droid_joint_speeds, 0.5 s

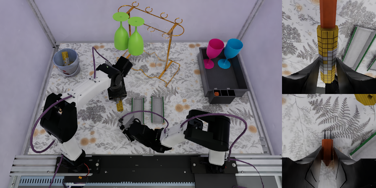R joints 75 107 40 38 21 11, 167 101 28, 56 70 -45, 78 -62 0, 20. L joints -33 99 80 -57 -11 -43, 296 132 102, 31 6 -95, 21 -98 0, 30. Camera -173 11 945, 50 1 -86, 1 -100 -1

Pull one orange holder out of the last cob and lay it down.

[0.00, 0.05, -0.01, 0.06, -0.01, 0.00, 0.55, 0.08, -0.08, -0.09, 0.12, 0.28, 0.74, 0.83]
